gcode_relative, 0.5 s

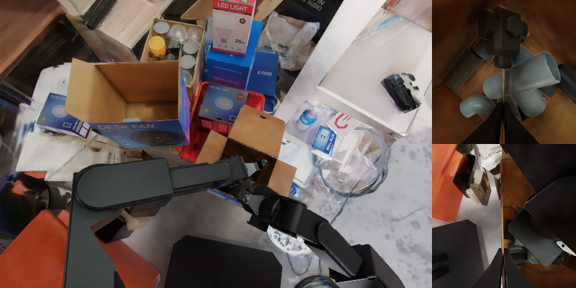R 388 22 306, 15 61 -77, 97 -26 -1, 2. L 465 48 202, 4 -5 -100, -88 -47 -1, 4. Camera 349 86 976, 27 5 -96, 17 -99 0

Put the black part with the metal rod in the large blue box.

T1 G91 G1 X0.0 Y0.0 Z0.0 A0.0 B0.0 C0.0 S0.0
T2 G91 G1 X-0.4 Y-0.5 Z0.2 A0.0 B-0.1 C0.0 S1.3
